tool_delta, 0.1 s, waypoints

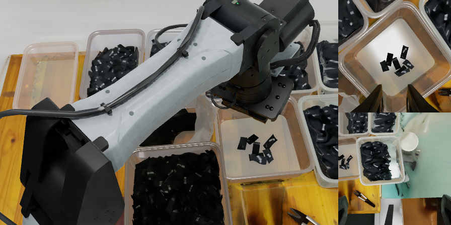R 318 403 262, 0 89 46, 100 1 -2, 98. L 97 576 356, 19 97 15, 83 -8 -56, 27. Camera 703, -7 85 53, 100 8 0

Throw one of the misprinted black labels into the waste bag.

L507513536502498503499
